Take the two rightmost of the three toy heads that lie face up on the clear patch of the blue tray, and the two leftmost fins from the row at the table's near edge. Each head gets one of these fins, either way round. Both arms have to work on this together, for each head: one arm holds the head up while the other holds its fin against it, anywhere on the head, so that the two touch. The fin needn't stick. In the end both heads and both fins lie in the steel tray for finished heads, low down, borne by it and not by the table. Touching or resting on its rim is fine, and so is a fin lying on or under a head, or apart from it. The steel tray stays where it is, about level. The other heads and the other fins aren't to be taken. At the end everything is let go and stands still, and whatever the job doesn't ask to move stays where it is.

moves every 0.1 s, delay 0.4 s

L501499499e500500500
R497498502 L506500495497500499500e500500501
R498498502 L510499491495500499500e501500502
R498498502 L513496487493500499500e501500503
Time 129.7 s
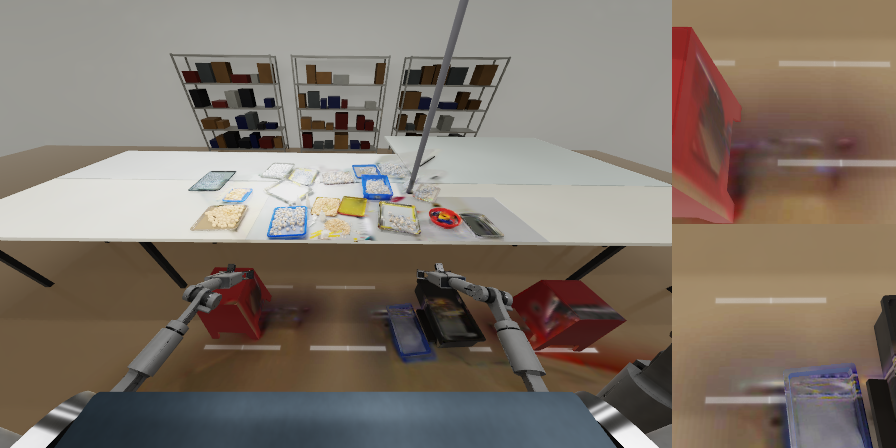C540 R613689393499567574600501501081e616637258 L394692391499567574600499502082e393636256 E500539

R497498502 L516495482491499499500e500499504
R497498501 L519492479491500499500e500499504
L520491474490501499500e501499504
L520490470489500499500e501499505
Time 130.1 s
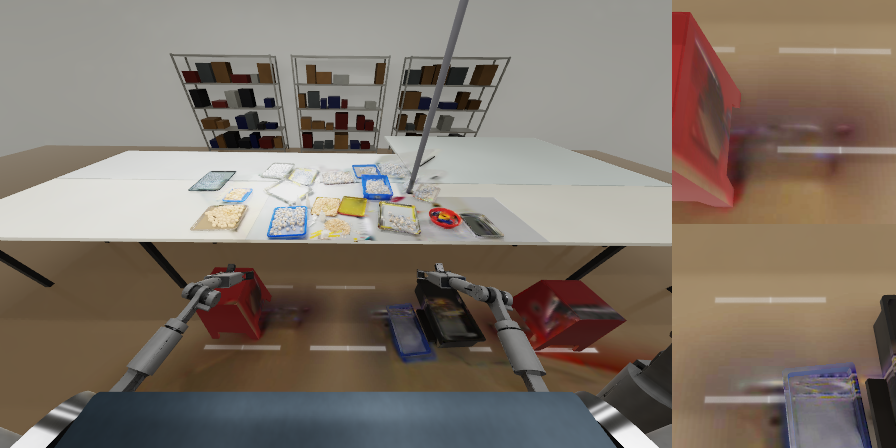C540 R613689393499567574600501501081e616637258 L395691388499572570600499502082e392636257 E500539

L519489468489500500500e501499506
L517489466489501501500e500499506
L515489466490502501500e500499505
L512490469491502501500e501499504
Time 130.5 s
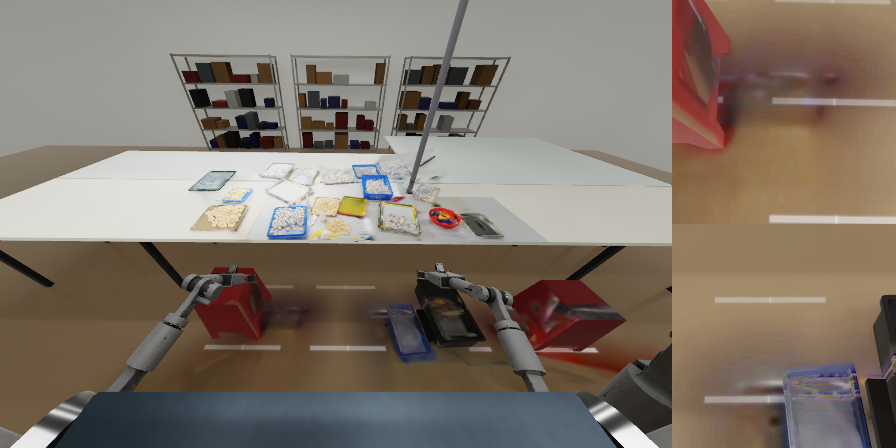C540 R613689393499567574600501501081e616637258 L402688378500582558600498503082e392636259 E500539

L509491473492501501500e501499504
L507493480494500500500e501500503
L505496488e501500501
L503500495e500500499
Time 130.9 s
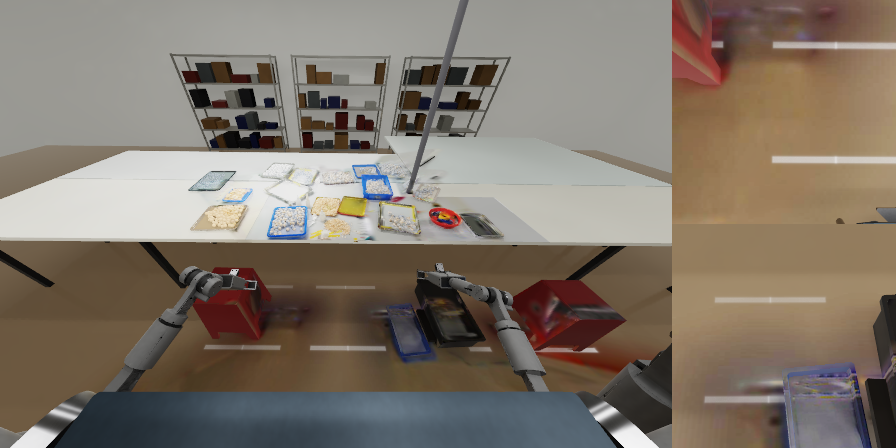C540 R613689393499567574600501501081e616637258 L408683365500589545600499502082e392636261 E500539

L502502499
L501502499
hold
hold
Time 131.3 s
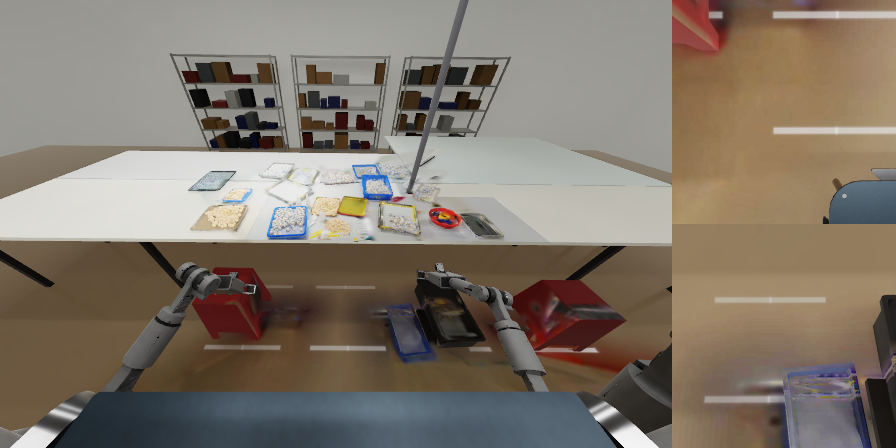C540 R613689393499567574600501501081e616637258 L411680356500593538600500501082e392636262 E500539

hold
R494500501500500501500e499500502
R476501504499499504500e497500507
R451502506497497509500e494500513
R428500507496494513500e491499519
R409498506495493515500e488498524
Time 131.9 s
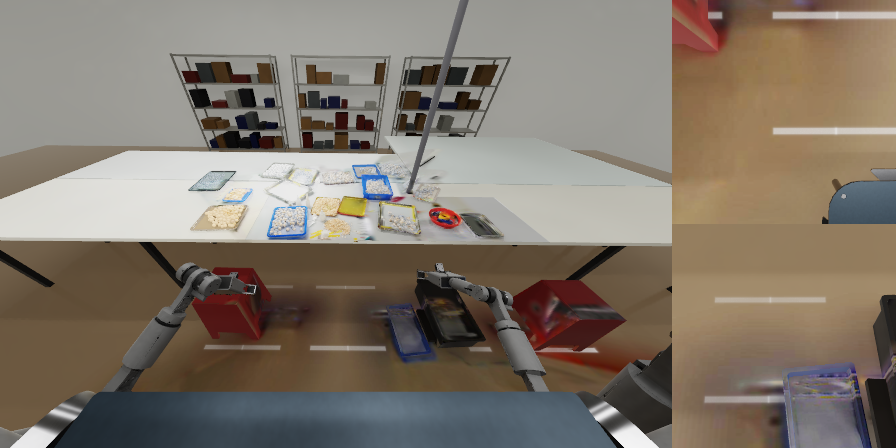C540 R613689393499567574600501501081e616637258 L411680356500593538600500501082e392636262 E500539

R393495500493492516500e485497529
R380491492491490517500e483495533
R375488482489489516500e481493537
R376485470487488513500e480490539
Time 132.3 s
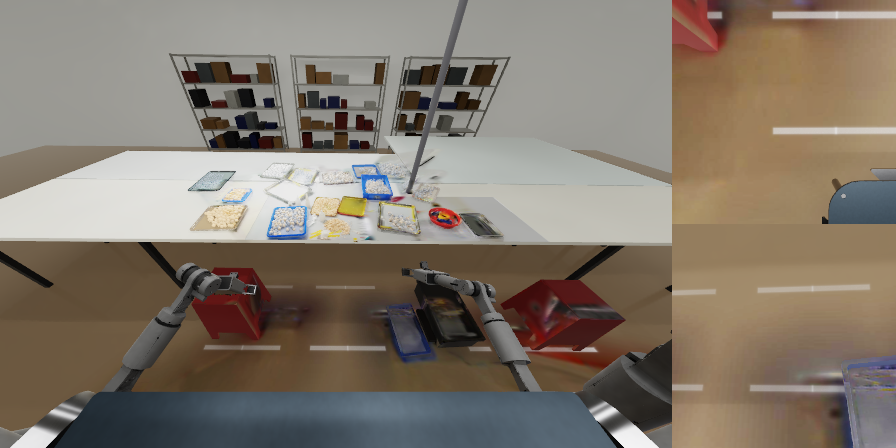C540 R589690395485569571599516505081e613636264 L411680356500593538600500501082e392636262 E500539

R381484458486487510500e478487541
R391485448486487506500e477484541
R406488440486488502500e477481540
R424492437487489498500e477479539
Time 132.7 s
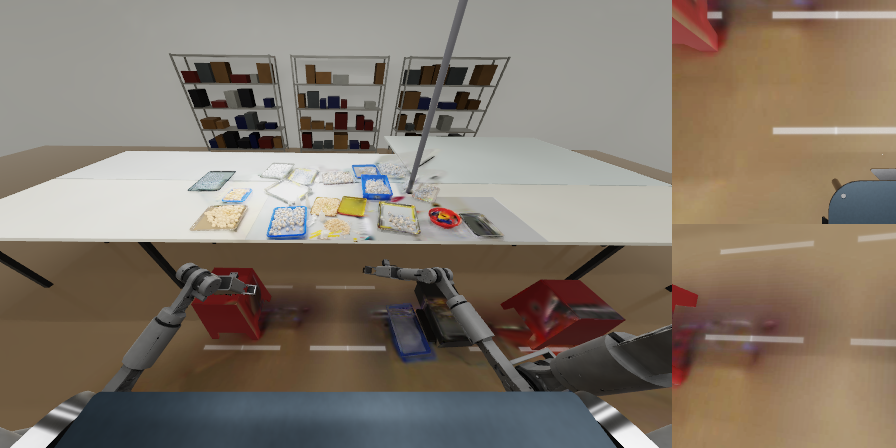C540 R539687389459573555590541513081e606634278 L411680356500593538600500501082e392636262 E500539

R444498437489490493500e476476538
R463503442491492489500e477474536
R479506451494494487500e477472534
R494509462497496486500e479472530
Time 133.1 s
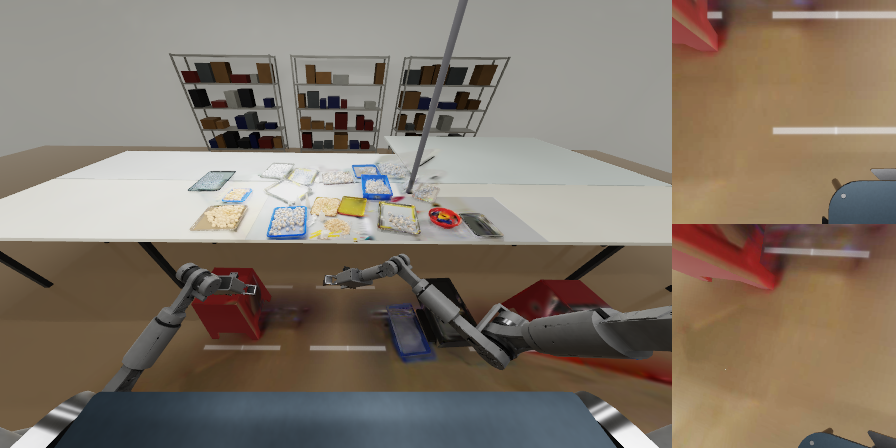C540 R500683368446578533584551517081e598629293 L411680356500593538600500501082e392636262 E500539

R507511473500498485500e481473526
R515510484502500485500e483473523
R519508493504501486500e484475520
R520506500505502488500e486478516
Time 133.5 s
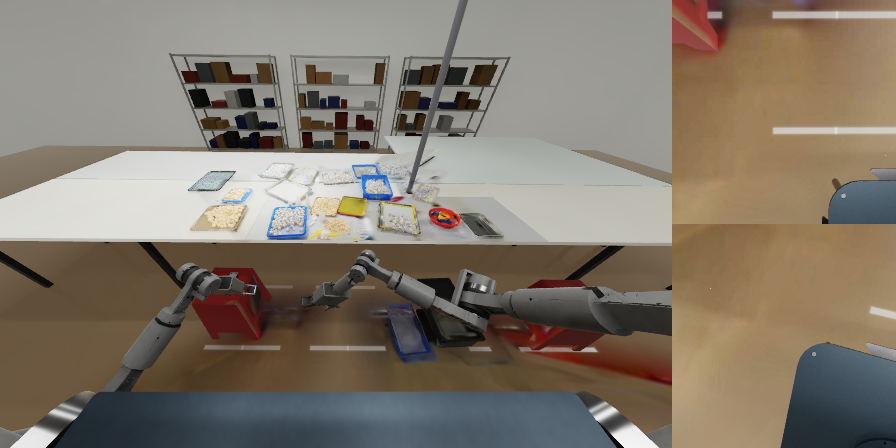C540 R483685341458590514590539519081e587617309 L411680356500593538600500501082e392636262 E500539

R517504504505502491500e489482512
R513502505504501493500e492487509
R508500504503501496500e495492505
R503499502e498497502
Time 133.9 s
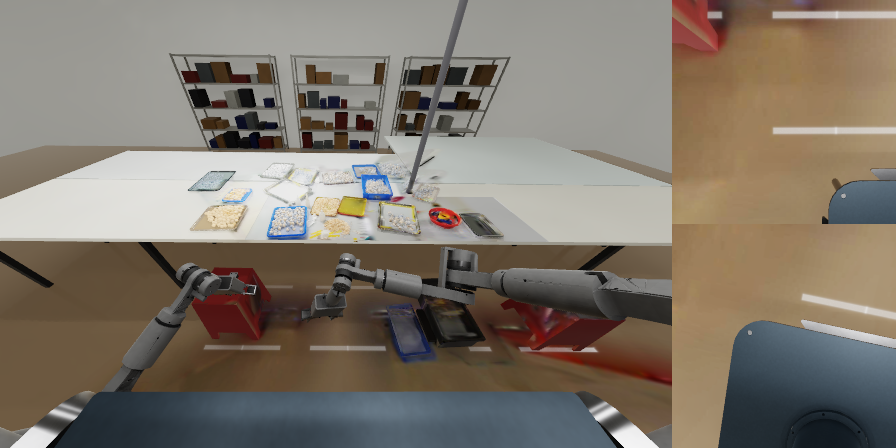C540 R489689335478596518597519518081e580607318 L411680356500593538600500501082e392636262 E500539

hold
hold
hold
hold
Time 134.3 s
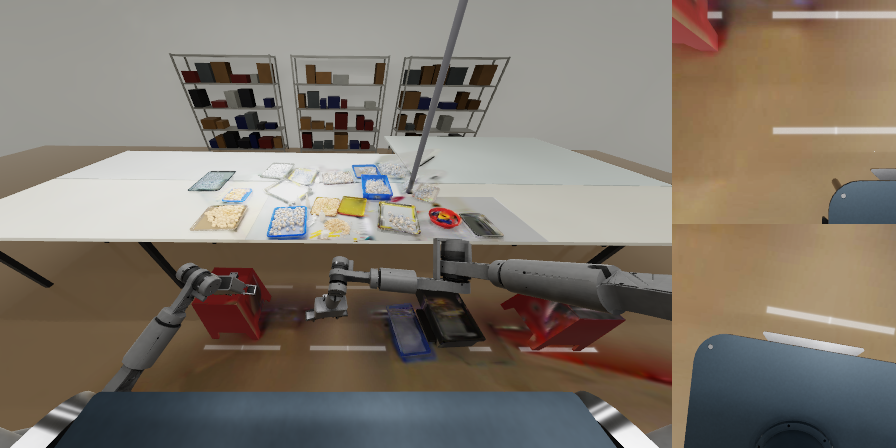C540 R494690337486596522598510517081e577602321 L411680356500593538600500501082e392636262 E500539

B505499499
B510498499
B514497499
B517497500
B518496500
B518496500
B518496500
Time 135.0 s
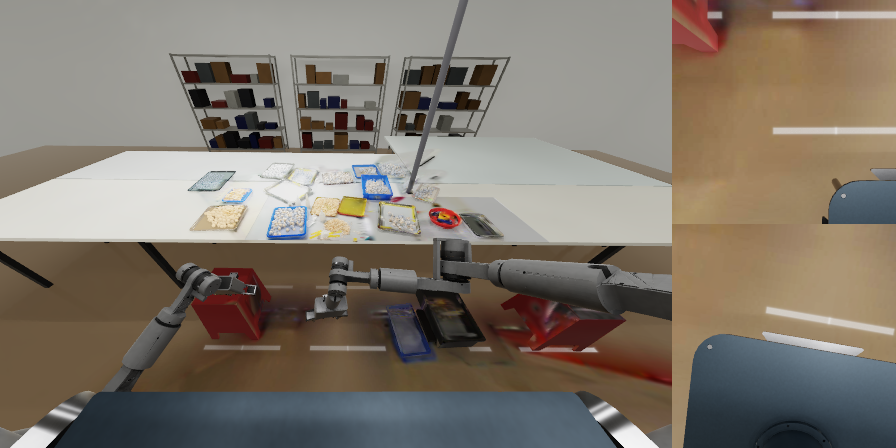C539 R489689335487596523598510516081e573601320 L406679355500593538600500501082e387635261 E500539

B518496501
B518496501
B518496500
B518496500
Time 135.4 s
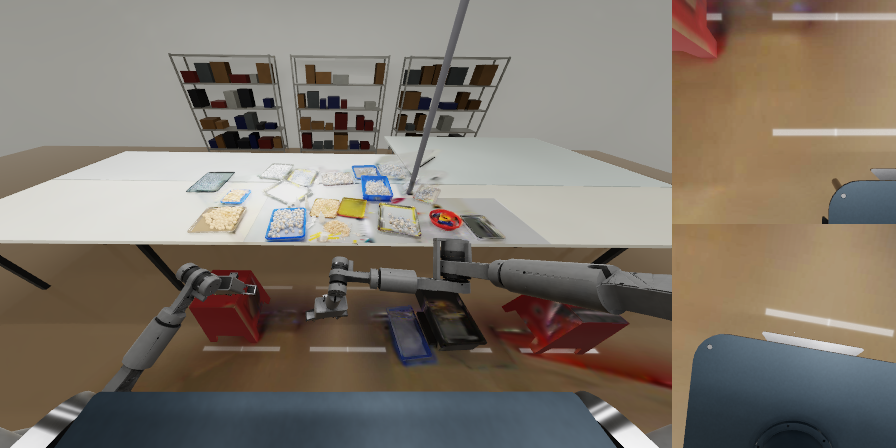C539 R490689335487596523598510516081e573601319 L407679355500593538600500500082e387635261 E500539

B518496500
B518496500
B518496500
B518496500
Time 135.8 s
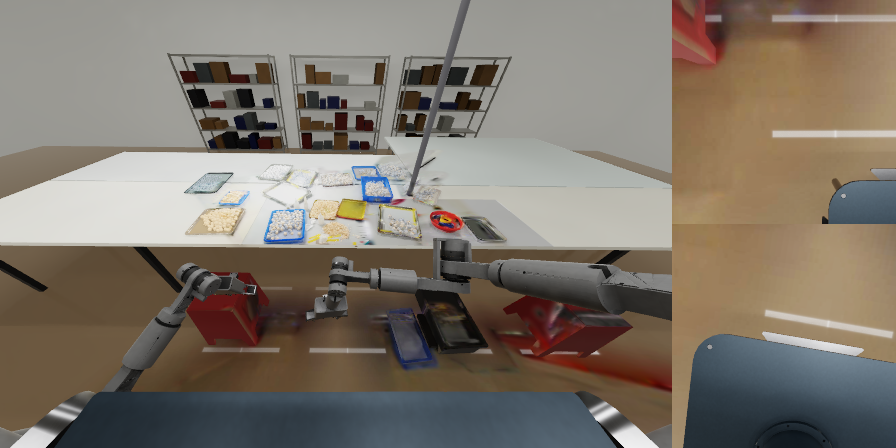C538 R490685336487596523598510515081e573597319 L407675357500593538600500499082e387630263 E500539

B518496500
B518496500
B518496500
B518496500
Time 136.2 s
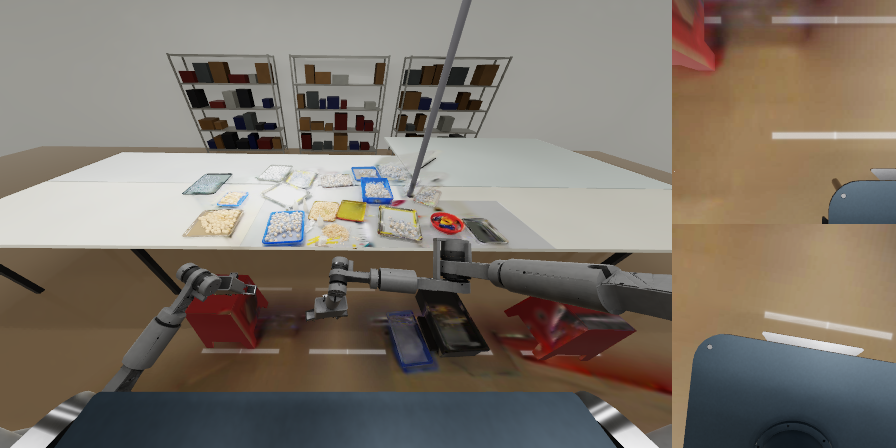C538 R491683335487596523598510515081e574594320 L408672356500593538600500500082e388628262 E500539

B518496500
B517496500
B517496500
B517496500
